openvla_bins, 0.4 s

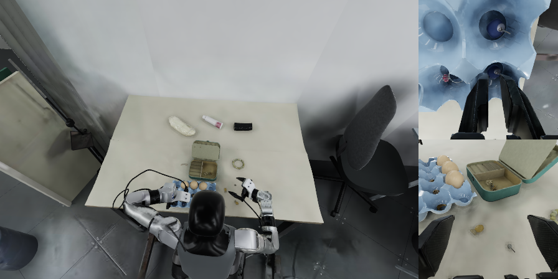R 129 239 1105, -81 -25 53, 53 -70 48, 82. L -181 328 1104, 0 58 81, -7 81 -58, 12. Camera 1119, 1 -56 -83

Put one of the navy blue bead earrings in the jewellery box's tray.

128 128 128 128 128 128 255 128 114 108 128 128 128 20
